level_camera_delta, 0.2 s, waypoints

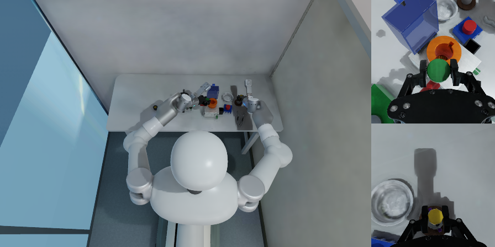R 391 1228 860, -3 67 74, 100 0 4, 19. L 139 1139 775, 60 62 51, 66 -1 -75, 30. Camera 1303, 0 89 47, 100 0 0

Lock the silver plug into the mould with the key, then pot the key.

R500500500500500500486 L522492508501500500489
